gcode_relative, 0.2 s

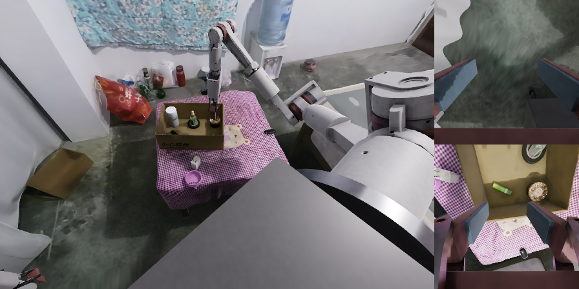R 585 -464 176, 2 1 -100, 63 -78 1, 54. L 536 386 -43, 2 -2 -100, -1 -100 2, 78. Base. Head -42 51. Camera 99 -38 781, 45 -41 -79, -67 -74 0

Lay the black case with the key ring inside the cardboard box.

T1 G91 G1 X-12.2 Y-15.1 Z13.9 A-0.2 B0.4 C3.8 S54.5
M100 (base) 0.0 0.0 -0.1
